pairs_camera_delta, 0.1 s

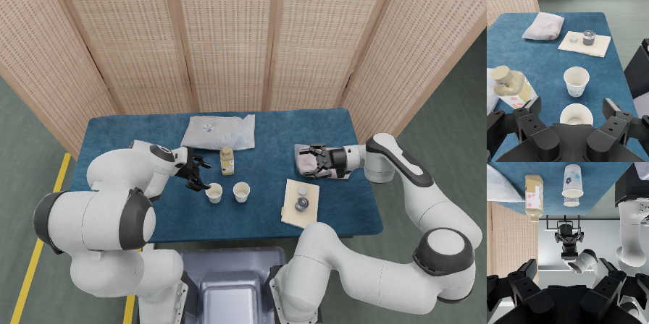R 228 2 1122, -99 11 12, 4 86 -51, 85. L -139 59 1173, 73 31 61, 5 87 -50, 85. Camera 1225, 1 -52 -86

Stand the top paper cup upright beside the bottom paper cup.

R: position x=+0 y=+0 z=+0 rotation rx=+0.0 ry=+0.0 rz=-0.1 grip=+1 | L: position x=-12 y=+4 z=-8 rotation rx=-1.3 ry=+0.6 rz=+0.2
